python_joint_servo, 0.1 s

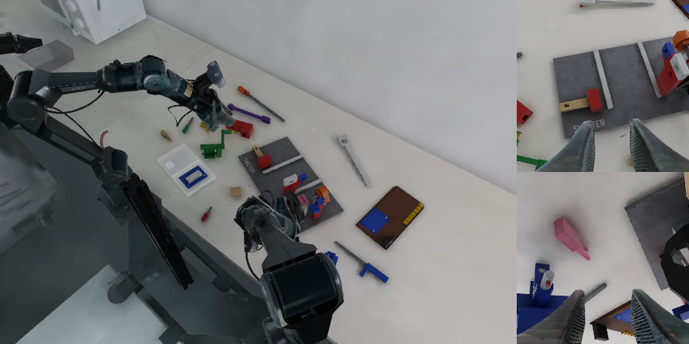R joints 62 82 -35 -38 54 -44, 192 -176 103, 46 -22 -86, 69 70 19, 33. L joints -29 65 -55 -1 42 -2, 267 125 270, 56 -39 -73, -53 -85 6, 26. Camera -153 -356 907, 44 39 -81, 67 -75 0
right.servo_j([1.080, 1.428, -0.603, -0.663, 0.935, -0.772])
right.gripper.move(0.033)
left.servo_j([-0.512, 1.142, -0.964, -0.020, 0.739, -0.028])
left.gripper.move(0.026)

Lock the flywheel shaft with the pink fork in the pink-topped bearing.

right.servo_j([1.253, 1.455, -0.497, -0.767, 0.945, -0.639])
right.gripper.move(0.034)
left.servo_j([-0.534, 1.149, -0.950, -0.001, 0.753, -0.002])
